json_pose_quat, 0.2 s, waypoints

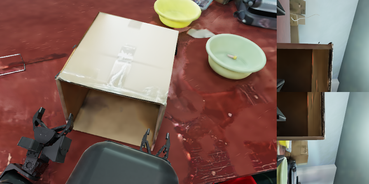R 416 -39 209, 93 4 36, 6 -100 -4, 60. L 403 343 204, 93 6 35, 6 -100 2, 105. Camera -14 -24 910, 64 11 -76, 27 -96 9
{"right": {"position": [0.416, -0.039, 0.209], "rotation": [0.035, -0.565, -0.002, -0.825], "gripper": 0.060}, "left": {"position": [0.403, 0.343, 0.204], "rotation": [0.016, -0.569, -0.025, -0.822], "gripper": 0.105}}

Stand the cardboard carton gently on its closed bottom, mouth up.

{"right": {"position": [0.423, -0.028, 0.214], "rotation": [0.032, -0.565, -0.011, -0.825], "gripper": 0.059}, "left": {"position": [0.403, 0.343, 0.203]}}
